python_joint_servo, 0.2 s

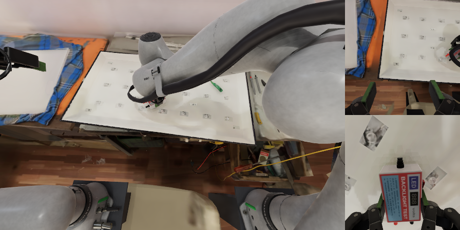R joints 29 37 16 -101 -4 137 102, 462 122 62, -9 9 -99, -82 -57 2, 57. L joints 6 -63 6 -159 2 126 10, 347 413 411, 49 2 -87, 2 -100 -2, 91. Camera 69 -1 706, 44 4 -90, 4 -100 -2
right.servo_j([0.503, 0.649, 0.284, -1.768, -0.067, 2.391, 1.783])
right.gripper.move(0.057)
left.servo_j([0.103, -1.106, 0.099, -2.783, 0.039, 2.192, 0.173])
left.gripper.move(0.091)

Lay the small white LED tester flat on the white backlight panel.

right.servo_j([0.543, 0.696, 0.247, -1.710, -0.109, 2.386, 1.827])
right.gripper.move(0.017)
